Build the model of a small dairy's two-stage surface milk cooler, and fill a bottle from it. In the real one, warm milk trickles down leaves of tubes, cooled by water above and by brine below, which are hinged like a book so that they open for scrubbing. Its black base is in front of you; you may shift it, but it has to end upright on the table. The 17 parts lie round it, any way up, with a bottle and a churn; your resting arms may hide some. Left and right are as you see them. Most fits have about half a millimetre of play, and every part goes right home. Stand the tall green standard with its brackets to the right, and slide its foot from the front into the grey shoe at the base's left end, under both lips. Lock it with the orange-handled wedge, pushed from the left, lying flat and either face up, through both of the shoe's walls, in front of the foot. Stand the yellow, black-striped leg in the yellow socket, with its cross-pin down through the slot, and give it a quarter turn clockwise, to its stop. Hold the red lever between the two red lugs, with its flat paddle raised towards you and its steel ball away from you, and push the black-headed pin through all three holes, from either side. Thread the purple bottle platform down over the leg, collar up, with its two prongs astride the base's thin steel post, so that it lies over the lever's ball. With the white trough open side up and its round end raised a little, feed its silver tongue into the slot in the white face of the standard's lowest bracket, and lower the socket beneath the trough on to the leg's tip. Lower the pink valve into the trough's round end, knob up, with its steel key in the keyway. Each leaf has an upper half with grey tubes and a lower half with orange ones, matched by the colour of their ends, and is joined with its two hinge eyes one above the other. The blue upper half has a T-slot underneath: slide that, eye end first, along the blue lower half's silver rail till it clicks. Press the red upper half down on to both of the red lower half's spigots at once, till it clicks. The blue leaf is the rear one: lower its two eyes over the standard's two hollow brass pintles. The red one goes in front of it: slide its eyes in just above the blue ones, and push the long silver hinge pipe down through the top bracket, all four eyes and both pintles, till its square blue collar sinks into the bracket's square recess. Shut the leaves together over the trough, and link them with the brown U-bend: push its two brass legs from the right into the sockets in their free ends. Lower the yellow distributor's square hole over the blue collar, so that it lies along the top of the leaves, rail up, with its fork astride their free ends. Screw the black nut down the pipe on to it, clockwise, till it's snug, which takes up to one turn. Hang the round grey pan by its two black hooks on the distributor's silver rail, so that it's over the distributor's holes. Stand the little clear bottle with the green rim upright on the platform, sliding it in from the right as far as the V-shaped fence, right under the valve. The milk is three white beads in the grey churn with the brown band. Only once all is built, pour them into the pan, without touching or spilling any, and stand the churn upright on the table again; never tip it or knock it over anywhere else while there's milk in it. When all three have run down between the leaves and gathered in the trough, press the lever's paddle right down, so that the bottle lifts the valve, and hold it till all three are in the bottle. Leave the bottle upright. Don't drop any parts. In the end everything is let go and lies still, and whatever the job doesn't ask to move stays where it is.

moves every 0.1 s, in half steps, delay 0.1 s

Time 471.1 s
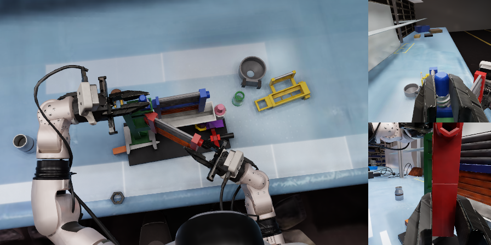C574 R502695294416472546548501588019e551706228 L483664308598499517517501402014e441670254

L500510502
L500510502
L500510502
L500508500
L500506500
L500506500
L500506500
L498506500
L500506500
L500506500
L500506500
L498506502
L498506500
L498506500
L500502502
L500502502
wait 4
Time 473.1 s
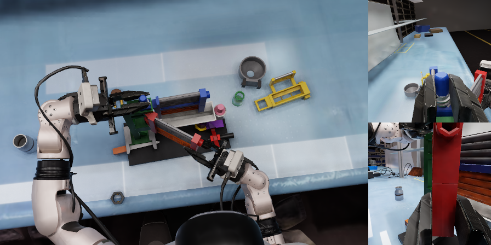C574 R502695294416472546548501588019e551706228 L483664308598499517517501402014e441671254

L500502500500500500516
L500502500500500500516
L500498500500500498512
L502486498504502496500
L502486498504502496500
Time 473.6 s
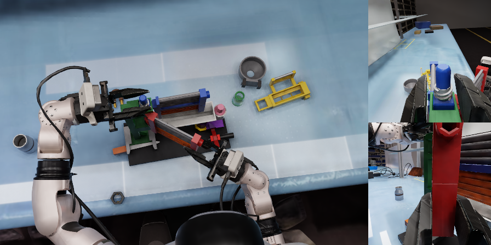C574 R502695294416472546548501588019e551706228 L483667308598502518518499402028e441671253

L500486498504500496500
L500488498
L500494498
hold
hold
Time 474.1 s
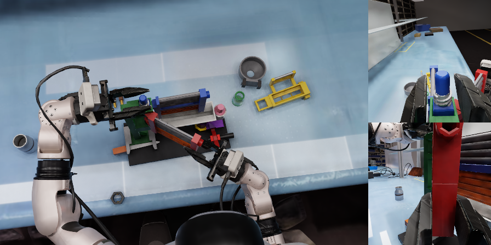C574 R502695294416472546548501588019e552706229 L483665308598500518518501402028e441671253

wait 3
R503500508500490500490 L480500496
R508500515500482500490 L460500494
R512500521500476502490 L448502494
R514502520498478502490 L450502495
R510502515498484502490 L466500496
